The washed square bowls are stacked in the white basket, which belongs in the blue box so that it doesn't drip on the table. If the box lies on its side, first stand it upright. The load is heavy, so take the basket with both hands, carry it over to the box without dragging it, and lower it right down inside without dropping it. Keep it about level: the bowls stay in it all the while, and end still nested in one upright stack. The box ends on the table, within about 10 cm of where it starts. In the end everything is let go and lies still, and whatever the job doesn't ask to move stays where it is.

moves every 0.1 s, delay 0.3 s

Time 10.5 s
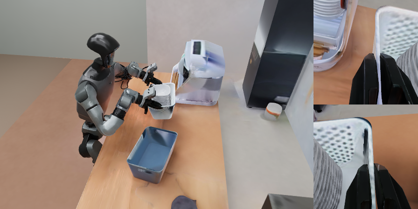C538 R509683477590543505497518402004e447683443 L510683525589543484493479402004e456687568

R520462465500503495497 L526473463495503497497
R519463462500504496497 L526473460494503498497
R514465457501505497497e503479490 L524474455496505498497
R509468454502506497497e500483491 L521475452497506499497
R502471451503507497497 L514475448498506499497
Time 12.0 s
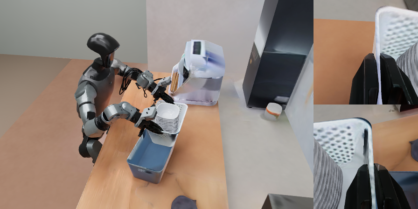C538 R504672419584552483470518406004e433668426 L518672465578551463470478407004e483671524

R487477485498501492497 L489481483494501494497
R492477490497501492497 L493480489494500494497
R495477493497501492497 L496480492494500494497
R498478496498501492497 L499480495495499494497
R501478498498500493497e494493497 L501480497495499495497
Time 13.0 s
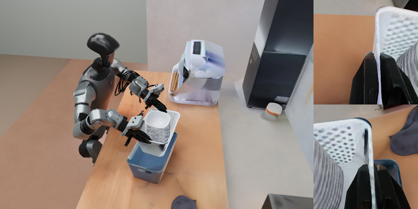C538 R495672410584550480467519408004e423668424 L510673455577549459466478409004e479672515

R503479499498500493497 L503480499495499495497
R502481498498500493497 L502482498495499495497
R501482497498500493497 L501484497495499495497
R498490496498500493497 L498493495495499495497
R495497495497501493497 L496500494495500495497
R493505495497502494497 L496508493495501496497
R492508495497503494497 L498511493495503495497
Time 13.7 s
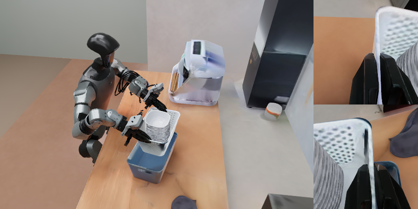C538 R495671410586548480467519407004e422670424 L510672455578547459466477409004e478673515

R494511495498504495497 L500514493495503496497
R497514496499503495497 L501515494497502497497
R500515495499501496497 L501514494498500497497
R501516493499499497498 L500514493498498498497
R502516492500498498497 L499515493499497499497
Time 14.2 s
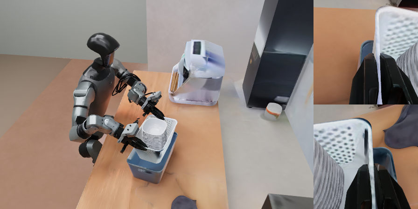C538 R490683408585547476463520409004e417677427 L508684453576547455462477411004e476680517

R502516492500497498497 L499515494499496499497e487511492
R503514494501497498497 L499513496499496499497e487511493
R503512495500498498497 L500510497499496499497
R505507496500498497497 L502505497499497498497
R504506496500498497497 L502504497499497498497
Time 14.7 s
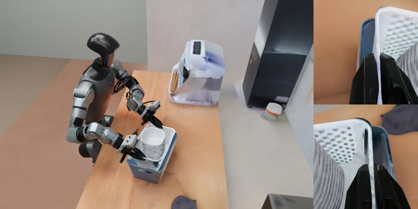C538 R489694406584551478464521409004e413681430 L505695451575550457464478410004e472684516

R504503496499499497497 L502502497498498498497
R503503497 L501502498
R501504498 L500503499
R500505499 L500502499500499500497
R499504500 L500502499
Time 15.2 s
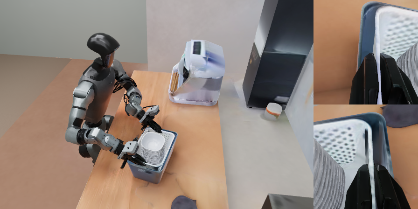C538 R490699405585550481466523409004e411682430 L505700450576550460466478409004e469687515

R499504500 L500502499
R499504500 L499502500
R499504501
R498504501
R499504501
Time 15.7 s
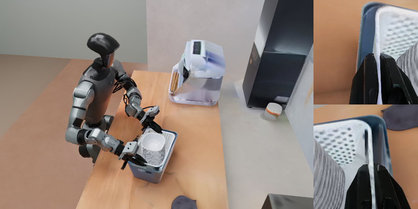C538 R490700405585548481467522408004e411682431 L506700450577549460466478409004e469687515

R499503501
R499504501
R499504501
R499504501
R499503501501499502514 L499501500500500501514
R499503501502499502512 L499501500500500501512
R498503500501500502509 L500501500500500500509
R496504497 L502502502
R496504496 L502502502
R496504496 L502503503
R496501497 L502500502
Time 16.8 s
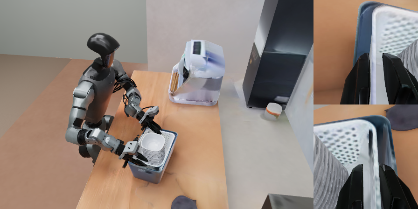C538 R491699406586548483469523408014e412682431 L505700449577550459467477409013e468687515

R496498497 L502497502
R496489497500502500500 L502488502501501498500
R497481497499501499500 L501480502
R493470498498500495500 L496470503498502494500
R489463500497499492500 L491463505496503492500
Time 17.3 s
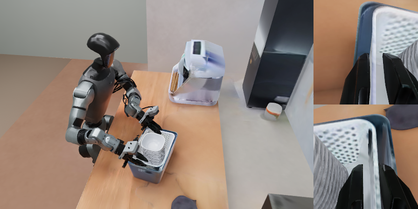C538 R490699406585549482467523408014e411681430 L505699450577550461468478408014e469687515

R479465499496499488510 L483466512495503488510
R472471498495499487510 L478472517495503487510e492516510
R472479498496499487519 L476482518496503488519e486521511
R476481497495499488514 L479484516496502488514
R483486497496500491521 L486487511496502490521
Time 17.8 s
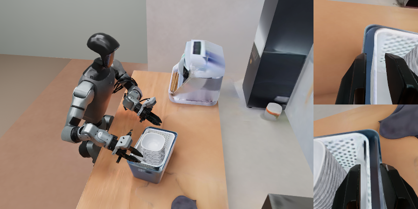C538 R482689404589541479468523408024e405680431 L501689455582541460467478408023e470687517

R488490498496500494514 L489492506498503492514
R495493499497500497507 L493495501499503495508e492507502
R497496499 L496496499499502497500e492506499
R499497499 L498496497499502498500
R499498499 L500495498499502497500
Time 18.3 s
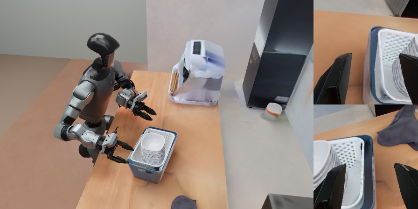C538 R475685404593529478471523407050e397682436 L496686461586531459464478409049e466693520

L498496497499503498500
L498497497500503498500
L498498497500503498500
L498498497500503499500
L498498497
